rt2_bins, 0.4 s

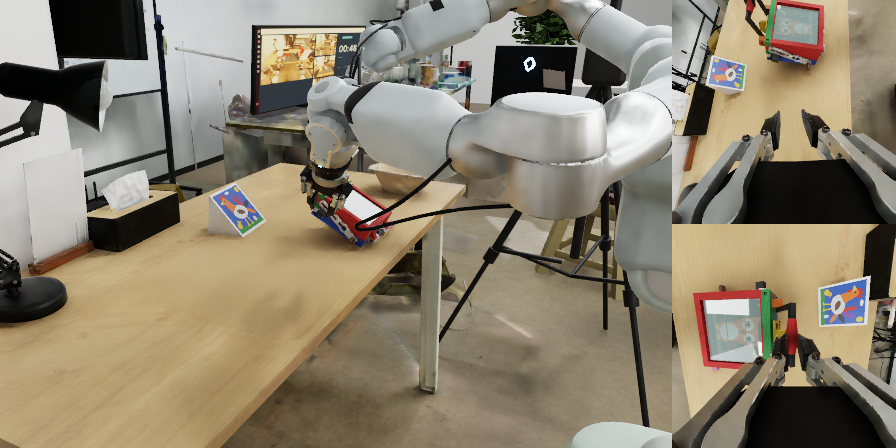R 692 -63 158, 33 26 -91, 94 -1 34, 15. L 583 189 141, 39 -55 -74, -92 -15 -37, 29. Camera 121 1120 484, 40 -86 -33, -91 -42 0

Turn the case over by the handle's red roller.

0 145 127 102 129 128 127 255 128 128 128 128 128 128 178
